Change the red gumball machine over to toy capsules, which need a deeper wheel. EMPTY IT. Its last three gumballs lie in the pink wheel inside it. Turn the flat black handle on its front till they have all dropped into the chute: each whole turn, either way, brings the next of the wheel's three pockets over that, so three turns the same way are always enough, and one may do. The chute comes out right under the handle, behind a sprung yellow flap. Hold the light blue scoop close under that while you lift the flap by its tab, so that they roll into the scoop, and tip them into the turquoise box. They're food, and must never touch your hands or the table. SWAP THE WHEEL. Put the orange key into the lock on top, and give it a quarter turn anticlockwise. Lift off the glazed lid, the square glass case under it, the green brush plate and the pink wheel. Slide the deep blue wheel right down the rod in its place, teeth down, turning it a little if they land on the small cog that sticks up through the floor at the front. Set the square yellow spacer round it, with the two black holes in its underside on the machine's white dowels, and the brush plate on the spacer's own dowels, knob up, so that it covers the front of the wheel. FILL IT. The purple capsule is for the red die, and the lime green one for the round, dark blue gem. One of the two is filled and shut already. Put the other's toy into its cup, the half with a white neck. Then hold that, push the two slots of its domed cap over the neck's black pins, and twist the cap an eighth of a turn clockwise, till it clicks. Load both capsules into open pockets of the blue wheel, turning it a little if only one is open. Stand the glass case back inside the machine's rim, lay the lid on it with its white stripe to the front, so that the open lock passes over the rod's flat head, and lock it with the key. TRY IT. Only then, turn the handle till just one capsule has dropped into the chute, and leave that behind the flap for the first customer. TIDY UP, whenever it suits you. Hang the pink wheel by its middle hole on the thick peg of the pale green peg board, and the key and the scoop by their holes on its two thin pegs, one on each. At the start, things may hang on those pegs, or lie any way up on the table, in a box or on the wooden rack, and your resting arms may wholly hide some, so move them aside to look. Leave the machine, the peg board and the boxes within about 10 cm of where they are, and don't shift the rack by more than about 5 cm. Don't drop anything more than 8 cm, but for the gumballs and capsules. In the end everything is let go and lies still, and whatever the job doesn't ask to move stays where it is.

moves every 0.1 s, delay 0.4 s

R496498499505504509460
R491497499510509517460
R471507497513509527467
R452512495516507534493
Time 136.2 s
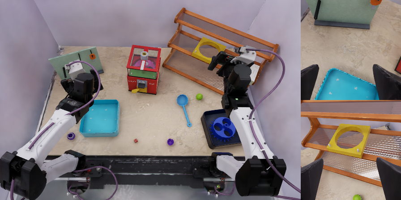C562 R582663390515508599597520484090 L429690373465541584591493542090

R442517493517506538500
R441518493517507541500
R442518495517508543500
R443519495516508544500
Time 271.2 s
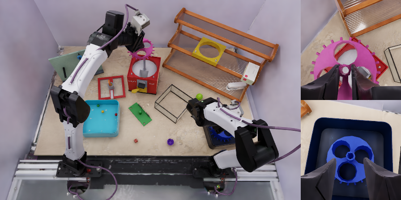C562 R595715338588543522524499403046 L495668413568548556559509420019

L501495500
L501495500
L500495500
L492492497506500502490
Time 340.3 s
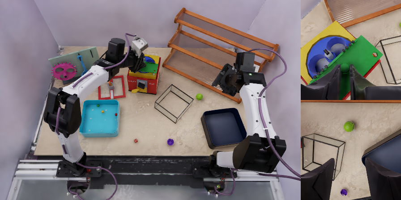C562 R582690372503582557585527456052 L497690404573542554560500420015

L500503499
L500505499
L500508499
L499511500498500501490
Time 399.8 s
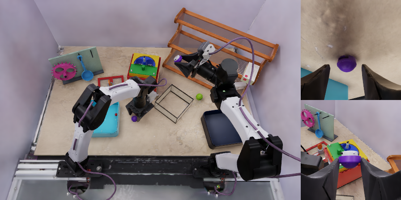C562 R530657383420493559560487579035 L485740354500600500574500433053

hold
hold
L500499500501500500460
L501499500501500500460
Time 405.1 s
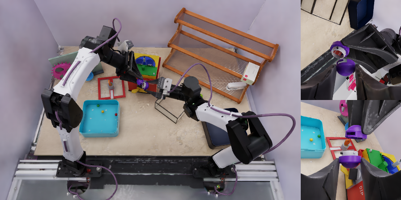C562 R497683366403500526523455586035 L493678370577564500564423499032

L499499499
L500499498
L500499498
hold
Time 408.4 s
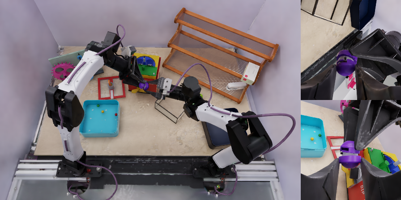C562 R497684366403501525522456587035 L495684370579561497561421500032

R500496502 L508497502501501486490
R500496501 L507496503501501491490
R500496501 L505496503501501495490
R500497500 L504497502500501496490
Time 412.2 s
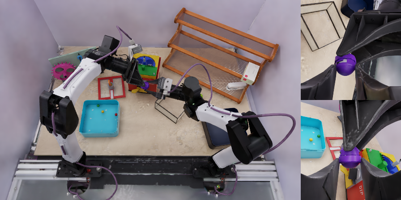C562 R497683366403500526523455586035 L498682369591542496526438426031

L502502501
R500501500499500500517 L502502501
R500501500499500500517 L502502501
R500501500499500500516 L502502501
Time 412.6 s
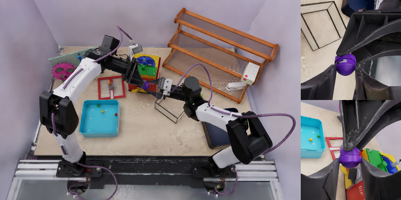C562 R497683366403500526523454586035 L498682369590543496526439425031

R502504504 L497502504
R504507506498503498500 L493502507498496500490
R504507506498503498500 L493502506497496500490
R503507505498503498500 L493502506497496500490
R510507498498500498500 L483503505496499503490
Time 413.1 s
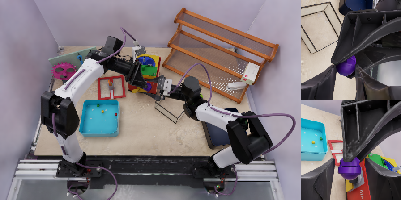C562 R496682364402498522520454586051 L501682367590542494522442421031

R517508491497497498500 L475503503496501505490
R540519493491504496500 L467500528503501507490
R559530494484511494500 L464499551510500508490
R575543494475521491500 L469504565514499508490
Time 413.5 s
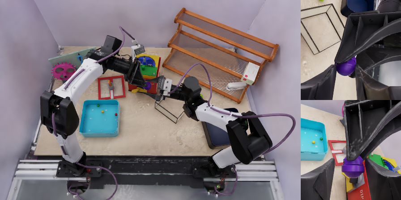C562 R496682364402499522520454586051 L499681369591542496523443421031

R580550494469527490500 L473510565515498509490
R581555494465531490500 L482515548511499509490
R582560495463534490500 L488515537509500509490
R583563499462537490500 L492517525507500508490
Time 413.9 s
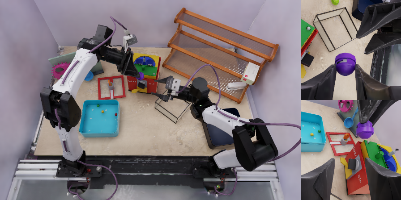C562 R511684366406503533529459587051 L489676385589545505528454416031

R583566500462538490500 L493517521506500508490
R583565504463539491500 L493519520505499507490
R583561509466539492500 L494517523506499507490
R576554518471537493500 L495519524507499507490
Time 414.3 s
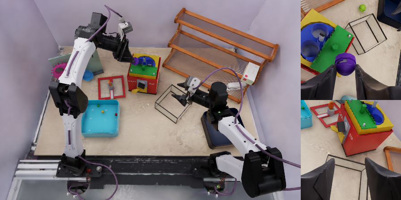C562 R533690367419517556551474582051 L485677400587548513532468411031

R569549527475534494500 L496520526508499508490
R548546528480526495500 L497520526508498508490
R532542528485519497500 L499519528510498508490
R516532519490511498500 L502521525510498508490
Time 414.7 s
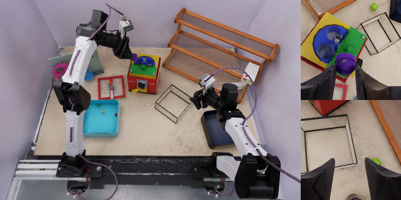C562 R559706370448544573579492561051 L484678406584551518533477408031

R507521515495506499500 L506520525511498507490
R502507511 L511521521510499507490
R500499510 L514521516509499506490
R501497508 L519516506508501505490
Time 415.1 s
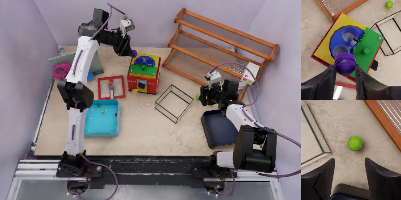C562 R572721378469563571591500540051 L483681414581553525536488408031

R500498506 L522514498506501504490
R500498505 L520502494505501503490
R499499505 L517490493506501502490
R500499504 L512490493505501501490
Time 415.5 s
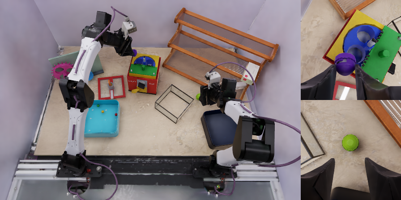C562 R574725379472566569593501537051 L483689420577556530539495408031

R499500503 L509495492
L507495493
L507492495
L507490496
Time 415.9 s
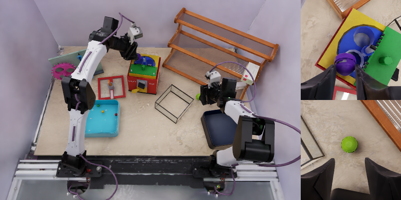C562 R574725380472566570593500536051 L488693419576558530538499407031

L507490495
L507490494
L507491494
L506491495
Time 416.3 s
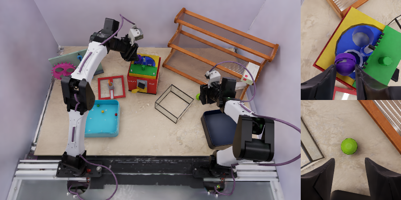C562 R574725381472565571593500536051 L488695418576558530538499407031

L504493497
L500498499
L498502501
L498504501
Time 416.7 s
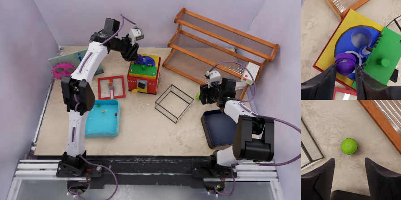C562 R574725381472565571593500536051 L489693418576558530537500407031

L498503501
L499503501
L499503501
L499503501
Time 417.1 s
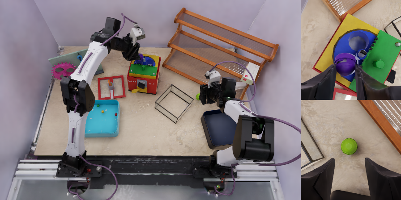C562 R574725381472565571593500536051 L490692417576557531537501407031

L499503500
L500503500
L500503500
L500502500
L500502500
L500502500
L500502500
hold
L500502500
hold
L501505500
L501508500
L501510500
L501509501
L501505501
L501499502
L501493502
L500489501
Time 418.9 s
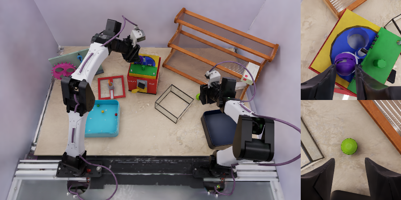C562 R574725381472565571593500536051 L490696416575559529537499407031

L500489501
L499489501
L500489501
L500490501
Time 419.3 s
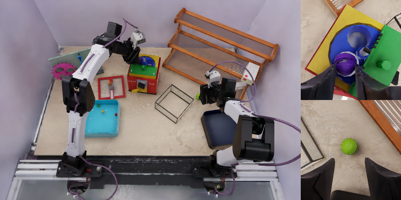C562 R574725381472565571593500536051 L490699417576559529537499407031

L500490500
L499491500
L499493500
hold
L500503500
L500506500
L500505500
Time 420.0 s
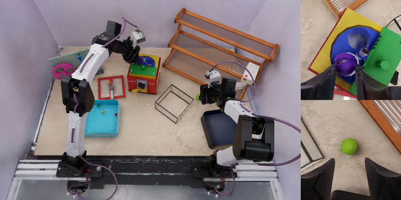C562 R574725381472565571593500536051 L490695417576557531537501407031

L500505500
L500505500
L500505500
L500505500
L500505500
L500505500
L500505500
L500505500
L500504500
L500504500
L500504500
L500504500498500501514
L500504500498500501512
L500504500498500501511
hold
L500496501
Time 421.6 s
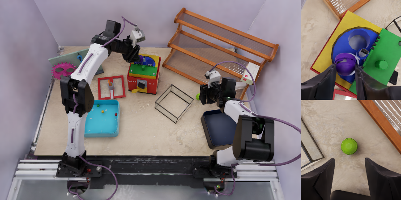C562 R574725381472565571593500536051 L490695417576557531537502407031

L501494501
R498509506 L497483499
R496517511500502500500 L493478497
R495521514 L491473496
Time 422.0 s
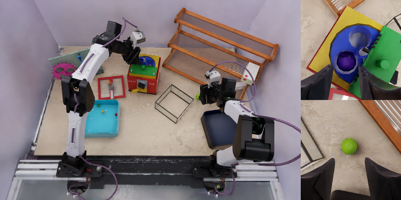C562 R574725381472565571593500536051 L490697417575559530537499407043

R497512514503503499500 L494482495
R499504514505503499500 L492489494
R500500514506502499500 L491496494497501501500
R500503512505502500500 L491496496
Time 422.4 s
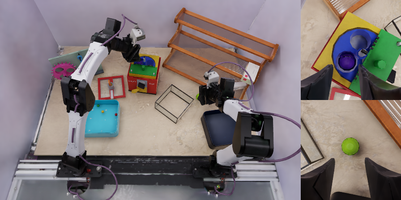C562 R573729381472567568593501536051 L490691417576557531537501407043

R500504509504501500500 L491493497
R499503509504501500500 L492492498
R499501508504501500500 L493494497
R499502507503500500500 L493495497
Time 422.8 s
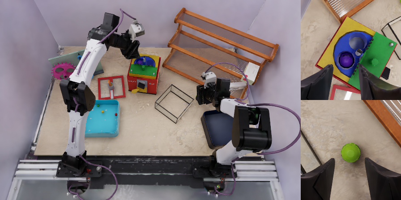C562 R572732384474567569594501535051 L489685416576558531537501407043

R499503507 L493496497
R500502506503500500500 L494497498
R500499506503500500500 L495499498
R500497506504500500500 L496503497
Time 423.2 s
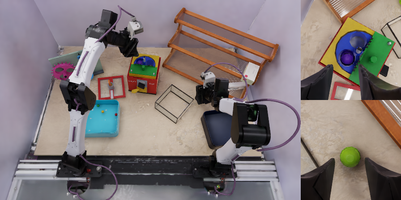C562 R572734385474567570594501534051 L488682415575558532538502407043

R500496506504500500500 L497503499
R499496505504500500500 L497502500
R499496504503500500500 L497502500
R499498503 L498501500
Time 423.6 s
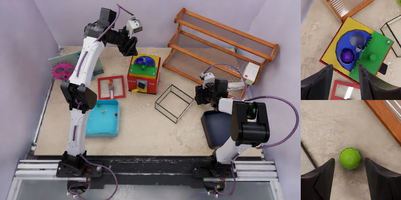C562 R572736386474567569594501534051 L487680415575558531538501407043

hold
hold
L502501499
R501502498 L501501499
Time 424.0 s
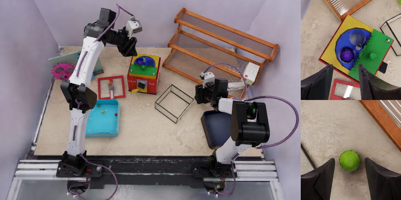C562 R571735387474566571594500535051 L486681415575559531538501407043

R501502497
R500502497
R500503497
R500502497
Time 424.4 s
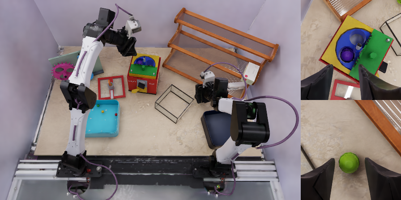C562 R571734388474564572594499535051 L486680415576558530537501407043

R500502498
R500501499
hold
hold
hold
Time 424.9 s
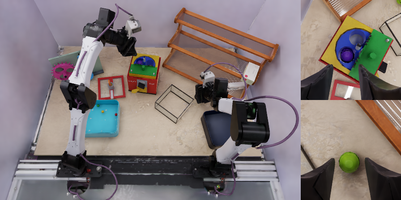C562 R571735387474565572594499534051 L486680415576558530536501407043

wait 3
R500501499500500500460 L500500500500499500515
R500501499500500500460 L500500500500499500515
R500500499500500500460 L500498501501499500511
R500500500500500500469 L501489502504500499500
R500500500500500500469 L501486502504500499500
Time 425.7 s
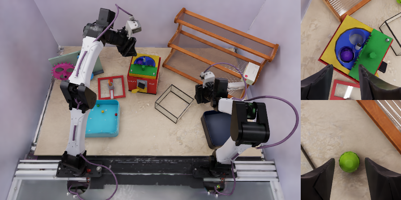C562 R571735387474565572594500534039 L486681415576558529536500407046

R500501499500500500469 L500487501504500499500
R500499494496500500490 L500484507507497498500
R500497487493500500490 L500489512507495498500
R497482488493499501490 L495492509506491498500
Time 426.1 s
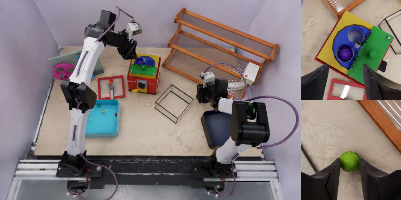C562 R571735387474565572594500534032 L486684414575559528536498407057

R495467489494498501490 L490491508507488497500
R477447505500491503490 L482495502506483497500
R459430522507484504490 L478494502507479497500
R441426531510477506490 L471497504508474497500
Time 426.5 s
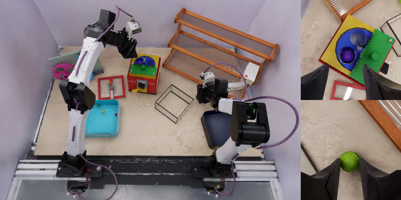C562 R571735385474567569594501534032 L486682416576557532538502408057

R431431530510473508490 L466500505508470496500
R429440526508472508490 L459508503508465496500
R429449524506471507490 L454511501508462495500
R429455522504470507490 L448516498509457494500
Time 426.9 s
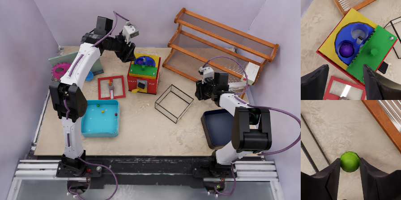C562 R563720389466566567590503543032 L482685412571556543551501414057

R428455522505469507490 L444517497511454493500
R431455522506470507490 L443527495512454493500
R434456522507471506490 L444534494513455493500
R443462518507475506490 L453547493510462494500
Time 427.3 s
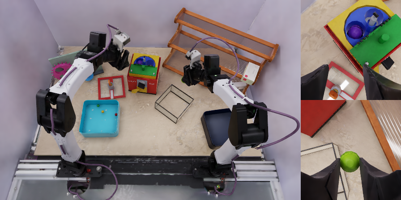C562 R541705398445559560576505565032 L470692406555554563575502433057

R451468514506478505490 L461557492506469496500
R458474508505480505490 L472550496504478497500
R461476507504481504490 L481544499503485499500
R463477508505482504490 L488535502501490500500
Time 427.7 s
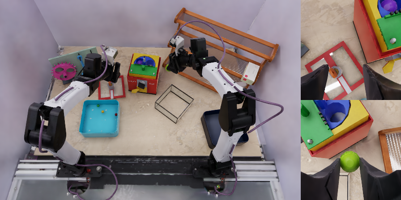C562 R521694408429552547557505582032 L456707398529550582594502466057

R465478509506483505490 L490529501500493500500
R470482509507486505490 L493518501500495500500
R475486510509488505490 L494512501500495500500
R484496505507492504490 L494510501500496501500
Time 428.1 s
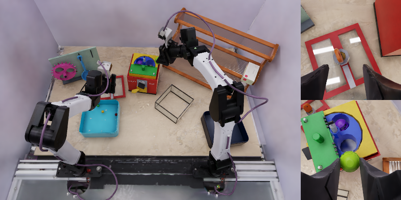C562 R510689413421549538546504589032 L450721395518550585598500479057

R491503502506494503490 L493511500499496501500
R494505500505495503490 L494512499498496501500
R495507498504495502490 L494513499498496501500
R496500498504495503490 L494512498498496501500
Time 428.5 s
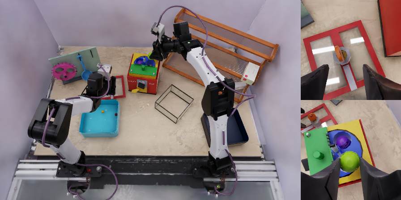C562 R502689417417545532536502593032 L450724395516549586598500481057

R495495499505495503490 L495508498
R495491500505495503490 L497502499
R495490499505495503490 L499498501
R495489499505495503490 L500498501
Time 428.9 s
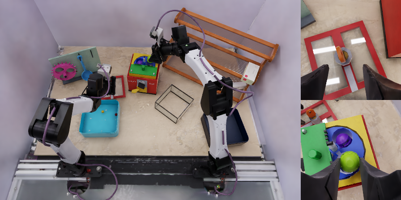C562 R502695416417547530536504593032 L449726395514550585599500483057

R495489500505495503490
R495489499505496503490
R495489500505496503490
R496490500505496503490
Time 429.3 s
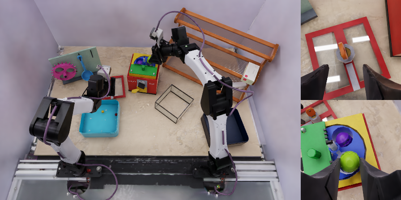C562 R502695416417546530536504593032 L448727395513550585599501485057

R498492500504497502490
R499494499503498501490
R499496499
R500497499
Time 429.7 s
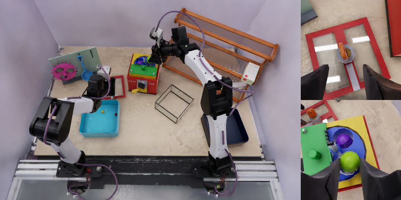C562 R501694416416545529534502594032 L448727395513550586599501485057

R501498499
R501498500
R501498499
R501497499
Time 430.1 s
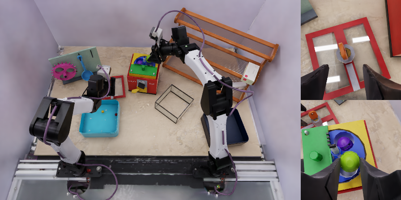C562 R500693416414543528531500595032 L448727395513550586599501485057

R501497499
R501497500
R501497500
R501497500
R500497499
R500497499
R501497500
R501497500
R501498500
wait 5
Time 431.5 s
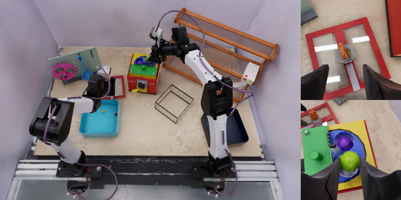C562 R500693416414543528531500595032 L448727395513550586599501485057

R501505499
R501508499
R502510498
R501510500
R501508502
R500506502
R500503503
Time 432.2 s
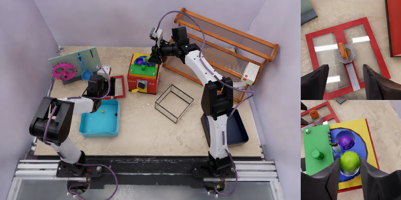C562 R501695415414544528531501595032 L448727395513550586599501485057

R499500503503500501490
R499500503
R499500503
R499500503
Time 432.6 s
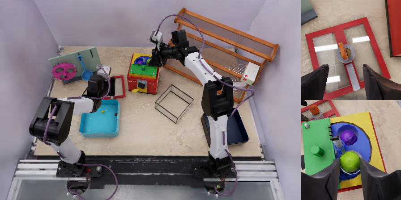C562 R501697414415544527531502595032 L448727395512550586599501485057

R499500503
R499500503
R499501502
R500502501
R500502501
